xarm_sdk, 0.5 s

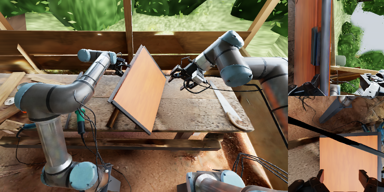R 411 -77 459, 11 46 -88, 22 85 47, 76. L 625 206 355, -23 -94 -24, -4 -23 97, 87. Camera -61 77 939, 62 2 -78, 5 -100 2
right.set_servo_cartesian([411.1, -77.2, 458.9, 151.8, -0.4, 165.9])
right.set_gripper_position(740)
left.set_servo_cartesian([624.8, 205.7, 354.7, 103.8, 0.7, -13.8])
left.set_gripper_position(845)

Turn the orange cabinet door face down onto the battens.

right.set_servo_cartesian([404.5, -95.8, 456.8, 151.8, -0.5, 165.8])
right.set_gripper_position(739)
left.set_servo_cartesian([650.8, 318.2, 218.4, 103.8, 0.5, -13.9])
left.set_gripper_position(847)
